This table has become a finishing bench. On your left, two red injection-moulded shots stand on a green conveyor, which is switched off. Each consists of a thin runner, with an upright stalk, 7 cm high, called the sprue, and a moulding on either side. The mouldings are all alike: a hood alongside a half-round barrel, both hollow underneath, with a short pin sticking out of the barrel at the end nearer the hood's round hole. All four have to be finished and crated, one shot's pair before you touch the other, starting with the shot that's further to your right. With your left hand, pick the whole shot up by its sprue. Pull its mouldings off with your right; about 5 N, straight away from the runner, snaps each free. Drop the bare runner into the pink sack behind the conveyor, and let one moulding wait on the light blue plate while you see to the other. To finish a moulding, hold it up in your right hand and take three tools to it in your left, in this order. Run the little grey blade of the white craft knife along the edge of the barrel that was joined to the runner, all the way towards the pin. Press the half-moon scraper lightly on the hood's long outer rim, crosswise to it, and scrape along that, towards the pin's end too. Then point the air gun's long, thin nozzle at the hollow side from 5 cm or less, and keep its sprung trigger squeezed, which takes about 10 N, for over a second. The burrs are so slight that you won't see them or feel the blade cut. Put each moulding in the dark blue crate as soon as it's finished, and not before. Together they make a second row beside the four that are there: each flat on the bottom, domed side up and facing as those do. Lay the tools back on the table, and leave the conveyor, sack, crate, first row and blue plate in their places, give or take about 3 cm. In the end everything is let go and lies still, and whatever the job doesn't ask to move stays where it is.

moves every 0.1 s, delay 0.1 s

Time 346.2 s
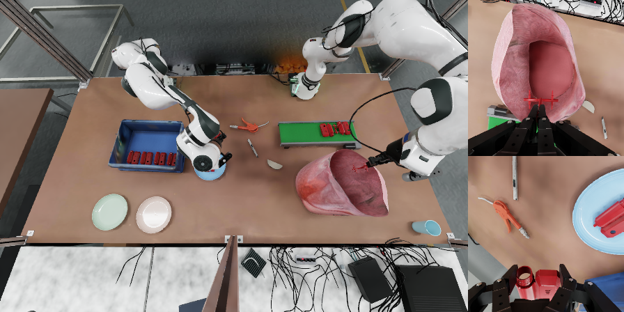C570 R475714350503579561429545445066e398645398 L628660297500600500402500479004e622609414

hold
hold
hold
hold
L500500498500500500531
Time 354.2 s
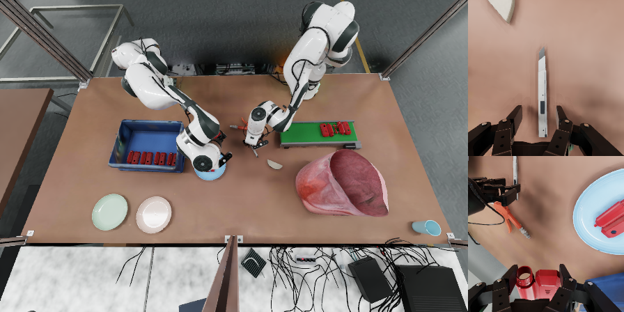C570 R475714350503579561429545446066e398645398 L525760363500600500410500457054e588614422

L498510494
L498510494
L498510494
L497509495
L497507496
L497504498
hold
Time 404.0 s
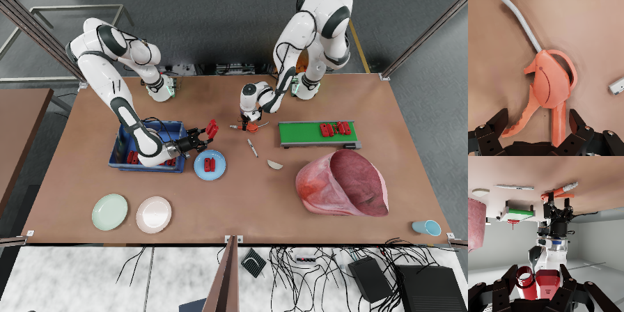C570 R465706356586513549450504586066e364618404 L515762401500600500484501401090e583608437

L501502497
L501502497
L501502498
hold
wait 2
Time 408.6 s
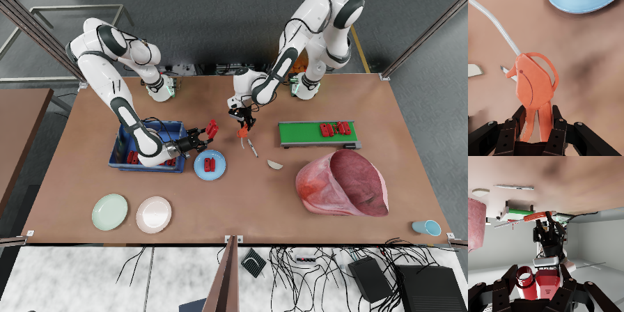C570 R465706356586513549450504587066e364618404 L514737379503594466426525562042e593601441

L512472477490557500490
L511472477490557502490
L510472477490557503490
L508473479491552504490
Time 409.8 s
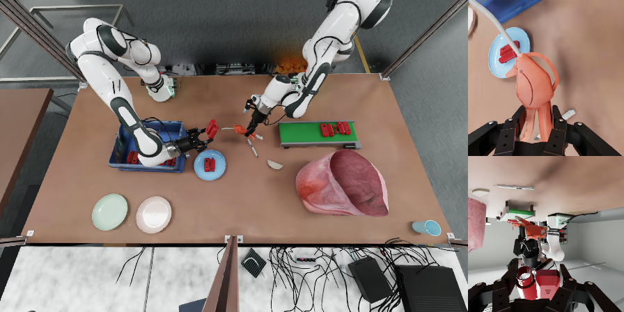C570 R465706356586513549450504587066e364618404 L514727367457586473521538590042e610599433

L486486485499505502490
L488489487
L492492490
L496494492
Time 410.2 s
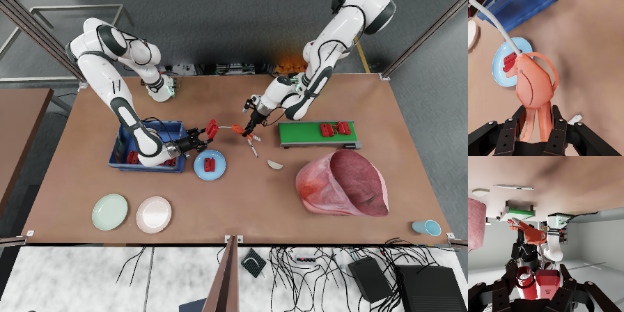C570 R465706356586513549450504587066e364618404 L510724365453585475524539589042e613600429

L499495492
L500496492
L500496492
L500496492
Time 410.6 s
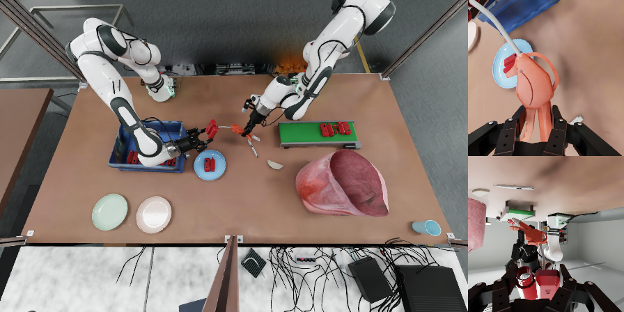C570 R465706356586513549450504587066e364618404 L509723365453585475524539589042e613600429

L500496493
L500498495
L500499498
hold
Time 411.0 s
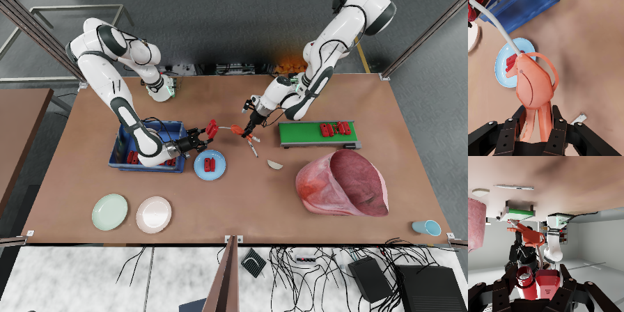C570 R465706356586513549450504587066e364618404 L510722363454585475525540588042e614600429

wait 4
L502501501
L503502502
R499500500500501500490 L506505505500497499490
R498499500501502501490 L509509509500495499490
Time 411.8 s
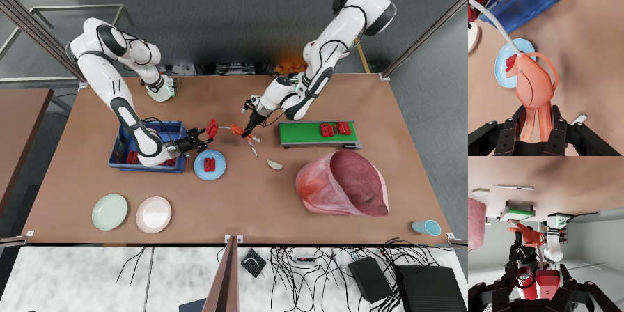C570 R465706356586513549450504587066e364618405 L509723363454585475526540588042e613601429

R488497499504509507490 L510512512501488498490
R488497499504509507490 L509507514501485499490
R477495502506513512490 L508500515500481498490
R478493506505511510490 L508489512498481499490
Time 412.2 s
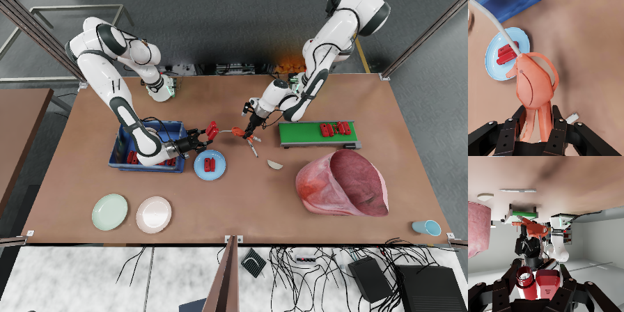C570 R464706354589515544456499590066e364616407 L511731366460588475517534593042e607601430

R462490509509521520490 L509485511499474498490
R467491510507517517490 L510482508499473498490
R453490514511525525490 L512485509500462497490
R441491519514533531490 L512488511502451497490
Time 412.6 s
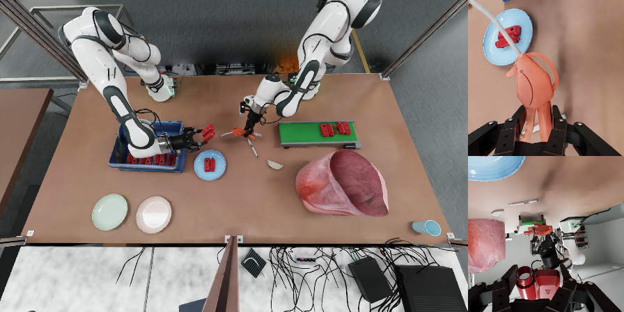C570 R458706353592523533470487594066e363608416 L512733370469590469497531595042e601600436

R429493522518540537490 L512491514504442497490
R420493530519544541490 L509492516505438498490
R417492533519546542490 L507493517506437500490
R417494535518546542490 L506496516506436502490
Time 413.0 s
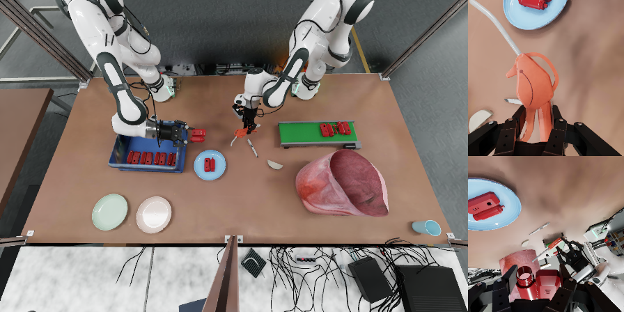C570 R438706355583556503522463590066e367595445 L516734377497594466441526576042e597599441

R418499537518545542490 L504501515507436503490
R418503536518544542490 L501506513507436505490
R417505533519545543490 L499510513507435506490
R413508530519546544490e548522569 L498511512505435507490
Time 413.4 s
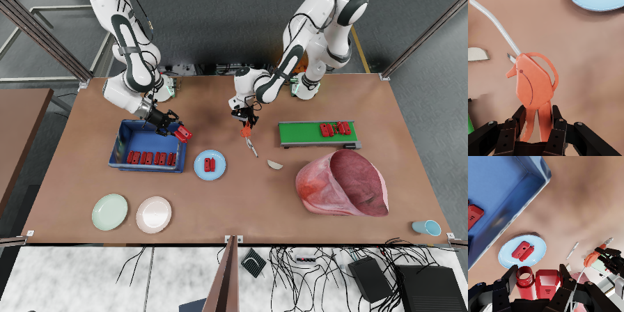C570 R421706362556582489565464567066e373592472 L517735383512597478408519533042e594600442

R408510527520548545490e561526550 L498511512504435507490
R405513528519546544490e573531535 L498509512503435508490
R404515530518543541490e606553524 L500508511501434508490
R412516527513532532490 L500507510499435509490
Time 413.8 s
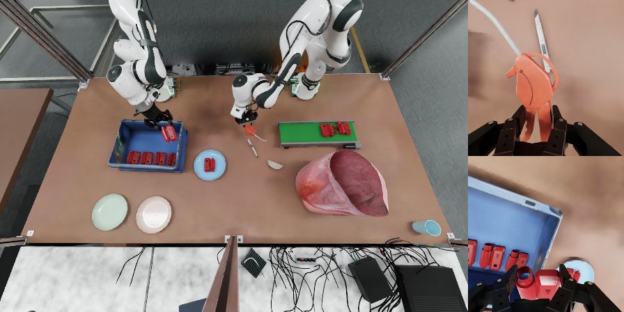C570 R398711370513599494597488521066e388599483 L517741390513599497408511462042e591603438

R418517524509523526490 L500508510497435510490
R435514521505514518490e558539505 L501511512496441509490
R451512518503508512490e544533506 L504512513496447508490
R468506514501505507490 L505512512495461506490
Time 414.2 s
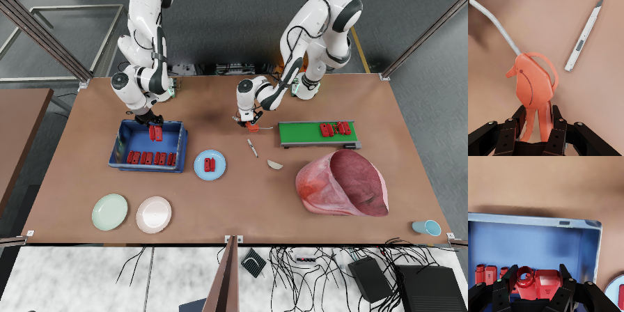C570 R380717374494600502600506502066e405607483 L516746394505600503446505416042e590603438

R479501511500502505490 L505511510495472505490
R485498508499501504490e533532512 L504512507496482504490
R488496507499500503490e536535512 L503513505497489503490
R487496506500500504490 L502516501497493502490
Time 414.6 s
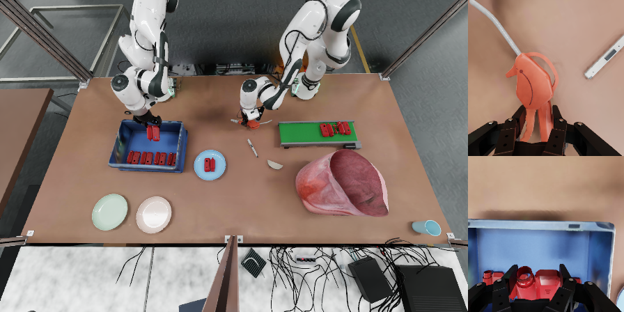C570 R379719376494600503600506500066e411611483 L516752399502600502464503407042e589604439

R485494506500500505490 L502519499497495501490
R488494503499500504490e534538509 L501519497497495501490
R493495501498500503490e531536508 L501518495497496501490
R494496500498499503490 L501513493496496501490
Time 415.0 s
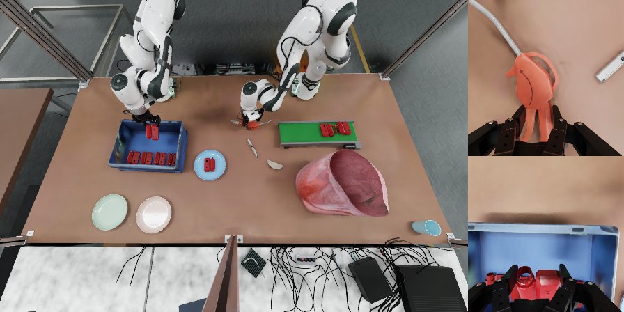C570 R376718377492600503600508500066e418618485 L517759401501600503465503406042e586606437

R495497499499500503490 L500508492496497501490
R499498499e516521501 L499503491496497501490
R502500500e513517499 L499499491496497501490
L499497491496497501490
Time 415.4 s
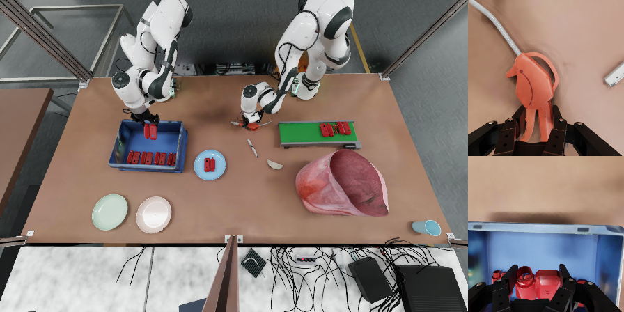C570 R375718377488599502599512500066e423625486 L517762401501600503466504406042e585608435

R501500498 L499497491496497501490
R503500498 L499497491496497501490
R505500498 L499497491496497501490
R505500498 L500497493496498501490
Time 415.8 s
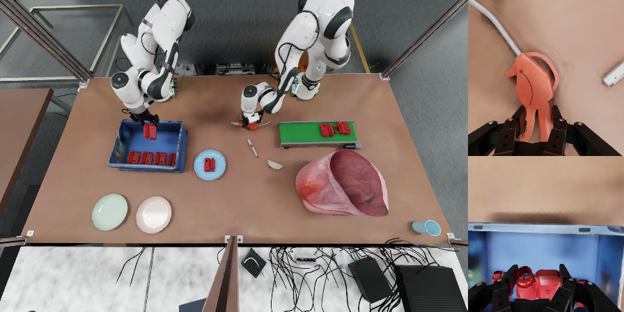C570 R374718377489599502599511500066e426628486 L517762400501600503467503406042e584608435

R503500499 L500498496497499500490
L501498498
L502498500
L502498500
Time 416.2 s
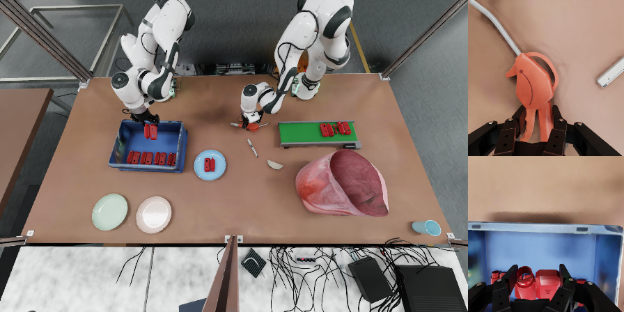C570 R375718377489599502599511500066e426628485 L516761399501600500468500405042e584608436

L502498500
L502498500
L502498501
L502498501
L502498501
L502498501
L501498501
L501498500
L501498500
L501498500
L501498500
L501498500
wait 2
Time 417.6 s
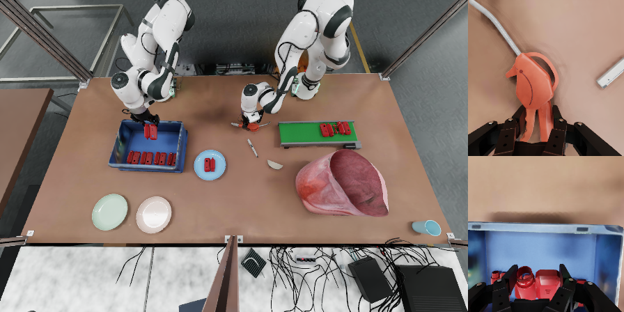C570 R375718377489599502599511500066e426628485 L517761399501600499468500405042e584607436

hold
hold
hold
hold
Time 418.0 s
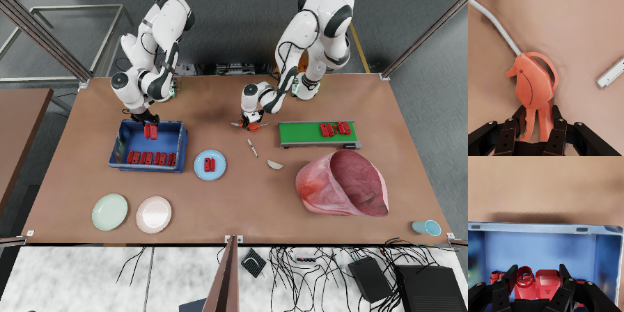C570 R375718377490599503599510500066e426627485 L517761399501600499468500405042e584607436

hold
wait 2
L500500500500500500540
L499500500500500500540
L499500500500500500540
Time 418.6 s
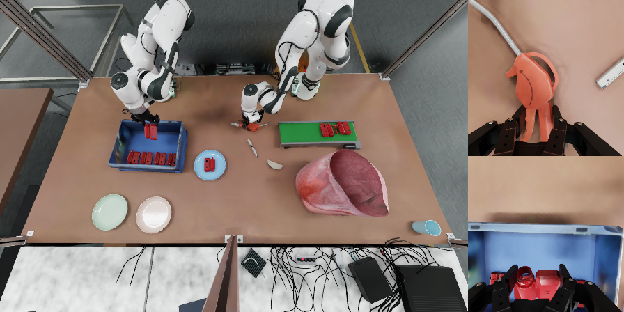C570 R375718377490599503599510500066e426627485 L517761399501600499468500405050e584607436

L499500500500500500540
L499500500500500500528
L499500500500500500516
hold
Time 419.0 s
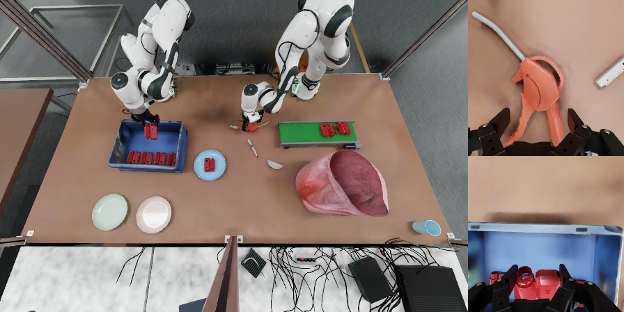C570 R375718377490599503599510500066e426627485 L517761398500600499468499405090e584607436

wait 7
R500504500 L500498501
R499509500 L500495501
R499523502 L501482497500502500500
R499537503e511513493 L502469492500505500500
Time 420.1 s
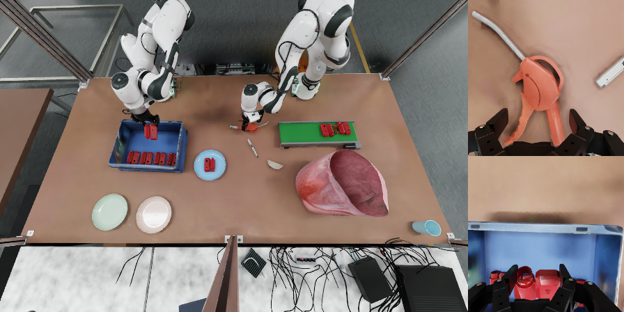C570 R376719377490599502599510501066e426628484 L517760398500600499468499405090e586606437

R496552506e514516488 L507456476501515499500
R492560507 L511448462501525499500
R489561507 L515455441501537499500
R489559507 L518467428501546500500
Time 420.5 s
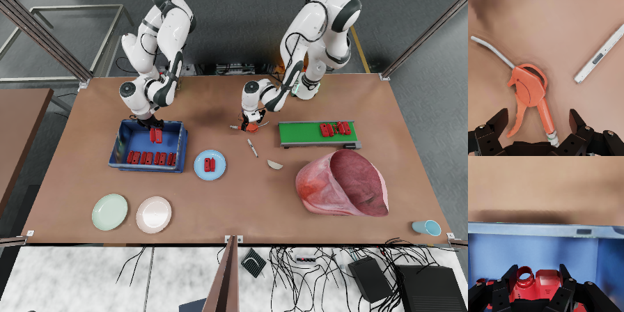C570 R377733377491600502600509501066e428630481 L518749391501600498454499411090e590603438

R492551506 L517488426502547500465
R494543505 L514505429503546499465
R496532504e506508485 L506517446503536499465
R498525503e505507488 L498525461503527499481
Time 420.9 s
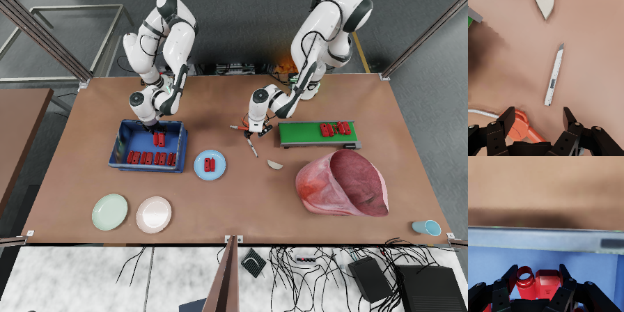C570 R374749378489599503599511500066e432634474 L527741366500600497417498444059e596603433

R500521501 L492524479503516500500
R499520500 L489518491503510500500
R499520500 L490512496502506500500
R499521501 L492507497502504500500
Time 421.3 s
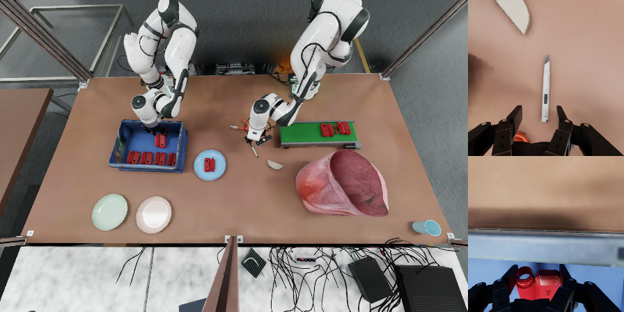C570 R375754378490599502599510500066e433635471 L526746362500600498411499454054e594607427

R499520501 L494506497502504500500
R499519501 L495506497502503500500
R499516501 L495507497502502500500
R499514501 L496506498
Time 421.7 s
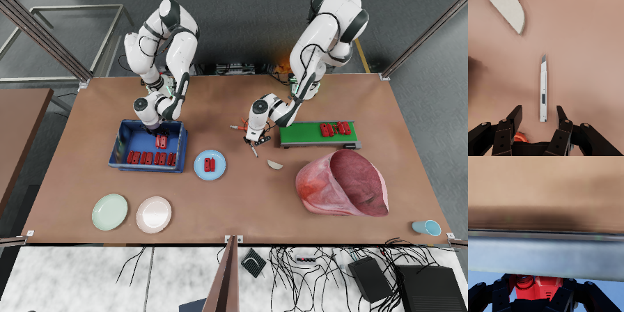C570 R375758378490599502599510500066e434636469 L525746361500600499410500456054e594608426

R499511501 L497505499
R499509502 L499502500
R499508502
R499507502 L500498502
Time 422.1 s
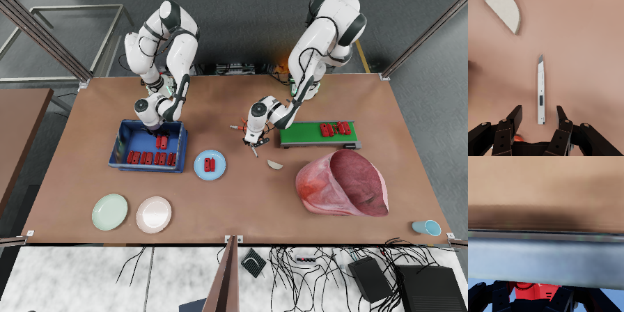C570 R375759378490599502600510500066e434637468 L525748360500600500410500457054e593609425

R499507502 L500497502
R498506502 L500497502
R498505502 L500498502
R498504502 L501498502
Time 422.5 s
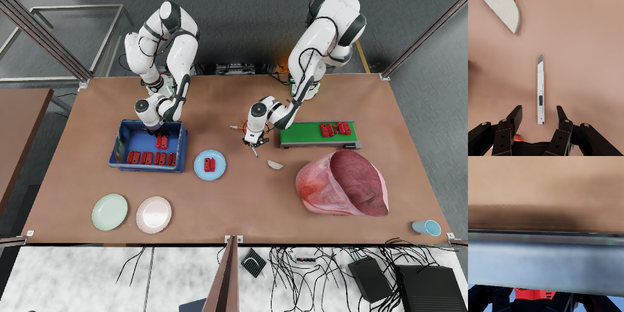C570 R375760378490600502600510500066e434637468 L524748361500600500410500457054e593609425

R498502501 L501498502
R498501501 L501498502
R498500500 L501498502
R498499500 L501498501
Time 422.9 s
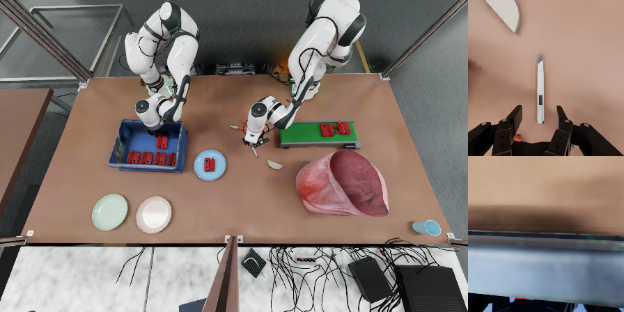C570 R375761379490599503600510500066e434637467 L524748361500600500410500456054e593609425

R498499500 L502498501
R498499500 L502498501
R498499500 L502498501
R498499500 L502498501
R498499500 L502498501
L502499501
L502500502
L502500502
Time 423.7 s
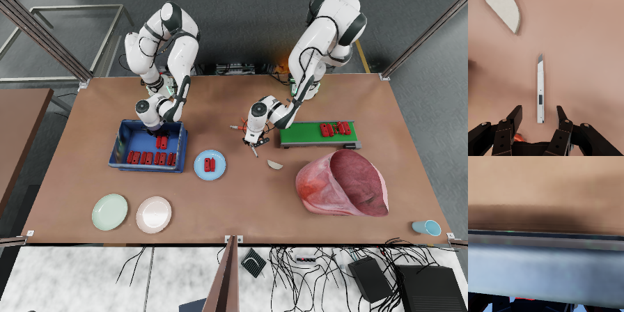C570 R374761379489599502599511501066e435638467 L524747361500600500410500456054e593609425

R502499501 L501500501
R502499500
R502499500
R502499500
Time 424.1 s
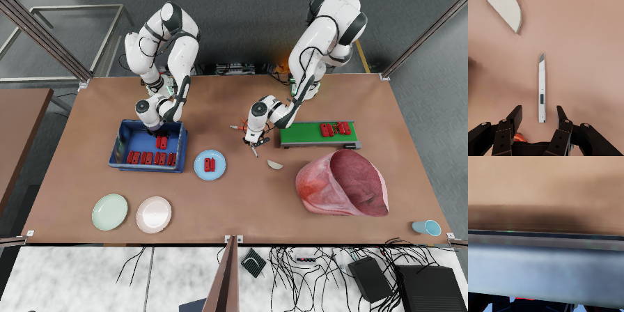C570 R374761379489599503599511500066e435638467 L525747361500600500410500456054e593608425

R502499500
hold
hold
hold
hold
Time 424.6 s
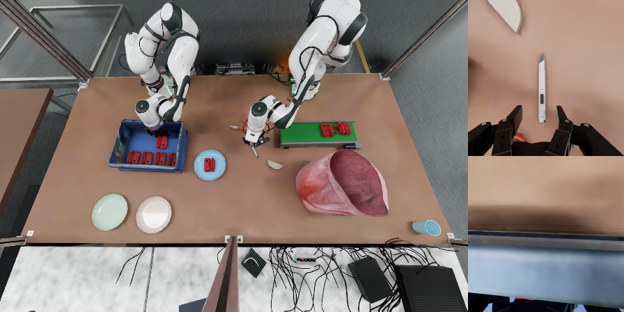C570 R374761379490599503599510501066e435638467 L525747361500600500410500456054e593608425

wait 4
R499500501499500500514
R499500501499500500508
R499500501500500500508
hold
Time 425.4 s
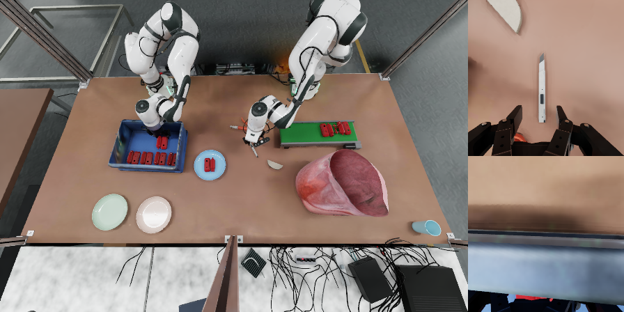C570 R375761379490599502599510500072e435638468 L525747361500600500410500456054e593608425

R498500501
R498500501
R498500501
R498500501
R498500501
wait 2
R499498500
R500495499
R500487498
R500479498
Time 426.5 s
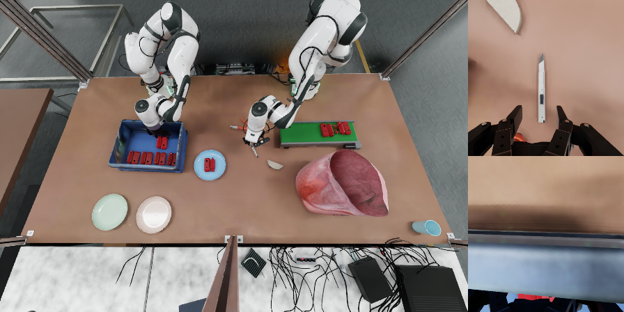C570 R374760378490599502600510500073e434638468 L525747361500600500410500456054e593608426

R500463499
R500451501
R501439502
R502433502502500500500
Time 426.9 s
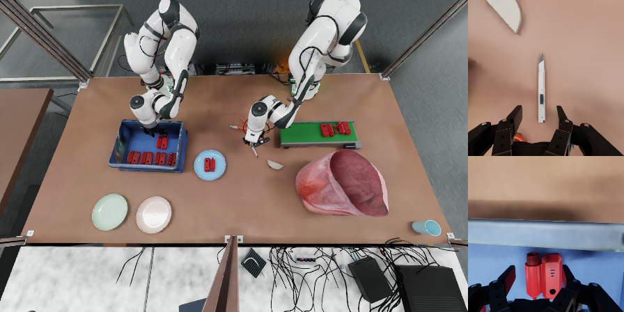C570 R374747375490600500600510502073e432634473 L525747361500600500410500456054e593608426

R502436503502492500500
R500442503503484501500
R500454504504468501507e487487522
R500462503504455501507
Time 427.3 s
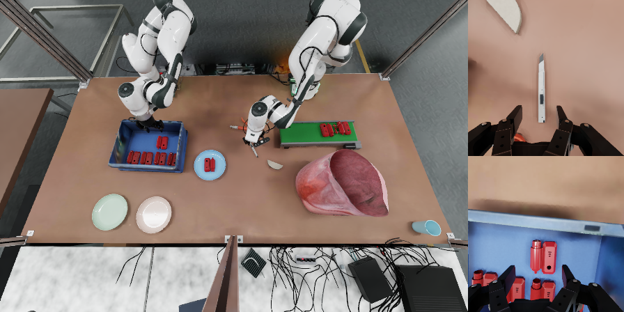C570 R376729374493600499599508512073e428630481 L525747361500600500410500456054e593608426

R503469501504444501506
R507473501505438500500
R512478501506434499500
R517482500507432498500
